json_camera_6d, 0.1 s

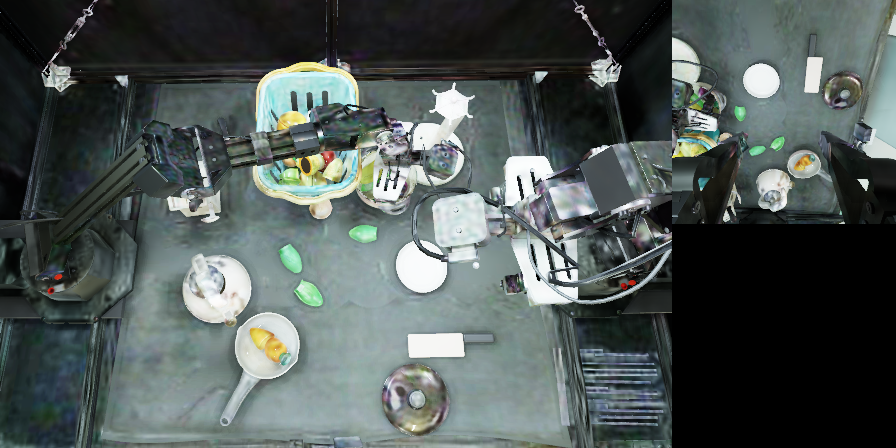R 199 35 575, -10 31 95, 5 95 -31, 61. L 123 -83 936, 29 34 90, 24 -93 28, 46. Camera 910, 1 -31 -95
{"right": {"position": [0.199, 0.035, 0.575], "rotation": [0.994, -0.017, 0.110, 0.050, 0.951, -0.306], "gripper": 0.061}, "left": {"position": [0.123, -0.083, 0.936], "rotation": [-0.927, -0.134, 0.349, 0.239, -0.931, 0.277], "gripper": 0.046}}

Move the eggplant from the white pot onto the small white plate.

{"right": {"position": [0.199, 0.035, 0.575], "rotation": [0.994, -0.017, 0.110, 0.050, 0.951, -0.306], "gripper": 0.061}, "left": {"position": [0.121, -0.072, 0.955], "rotation": [-0.935, -0.138, 0.328, 0.239, -0.926, 0.291], "gripper": 0.046}}
